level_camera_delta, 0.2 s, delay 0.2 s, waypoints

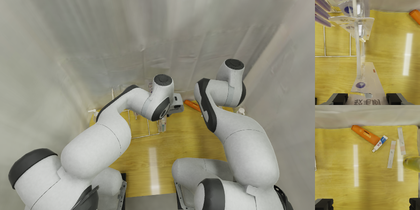R 283 779 435, 1 100 -2, 100 0 8, 78. L 23 812 377, 2 100 -6, 99 -1 16, 41. Camera 1126, 0 88 48, 100 1 0

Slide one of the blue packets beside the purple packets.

R500500500500500500500 L454501465504499501495
